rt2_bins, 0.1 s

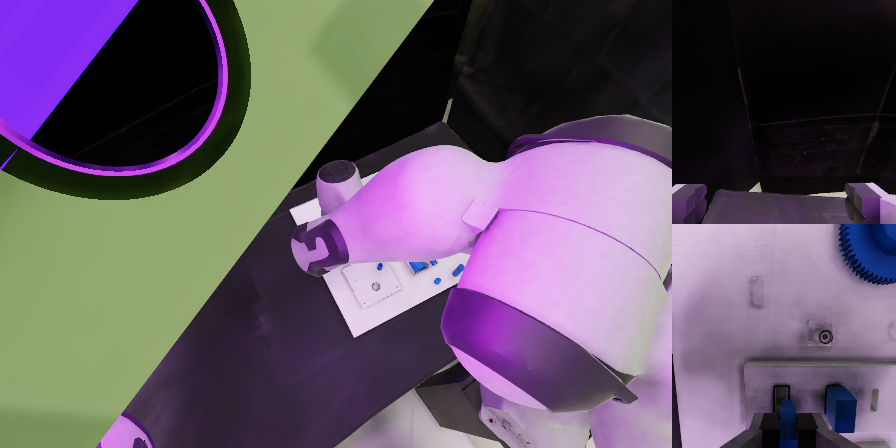R 463 -135 42, -14 -1 -99, -12 -99 2, 8. L 463 259 495, 85 2 -53, 1 -100 -2, 78. Camera 197 71 813, 39 -26 -89, -55 -83 0

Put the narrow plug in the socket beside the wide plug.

0 128 128 127 128 128 128 253 128 128 128 128 128 128 0
